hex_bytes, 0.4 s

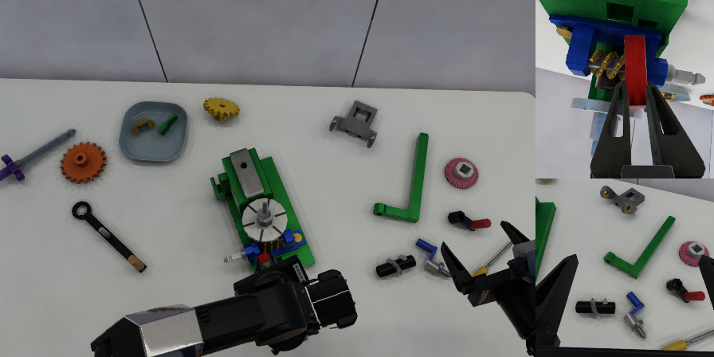R 303 686 182, -30 35 89, 95 1 32, 96. L -3 807 178, -13 76 63, -91 17 -39, 16. Camera 894, 0 93 38, 100 0 0

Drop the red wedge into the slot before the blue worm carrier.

80080080080080080000283E8478468028017FCFFF
